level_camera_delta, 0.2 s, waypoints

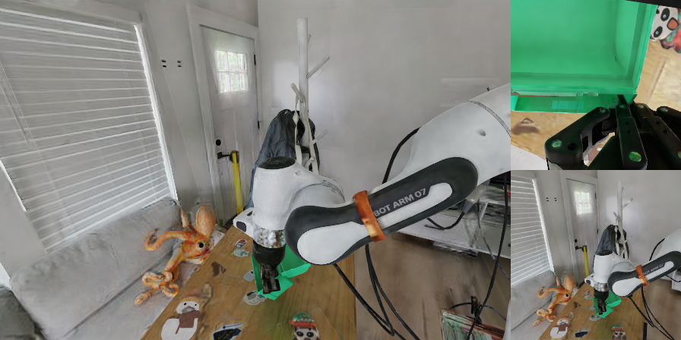R 1 479 405, -7 100 5, 16 6 -98, 4. Camera 578, -2 36 93, 100 6 0

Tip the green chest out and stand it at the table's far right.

R491497503504471484497
